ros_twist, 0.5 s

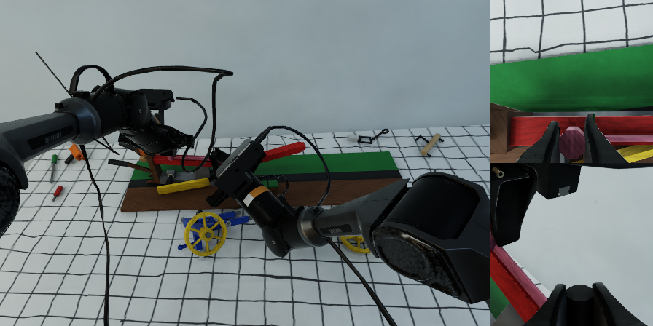R 456 105 122, 81 58 9, 45 -72 53, 15. L 488 210 115, 52 -5 -85, -12 -99 -1, 13. Camera -9 26 550, 72 3 -70, 0 -100 -5

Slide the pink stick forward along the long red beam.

right_twist: {linear: {x: 0.000, y: 0.000, z: 0.000}, angular: {x: 0.00, y: 0.00, z: 0.00}}
right_gripper: {position: 0.000}
left_twist: {linear: {x: -0.001, y: -0.024, z: 0.000}, angular: {x: 0.00, y: 0.00, z: 0.00}}
left_gripper: {position: 0.000}
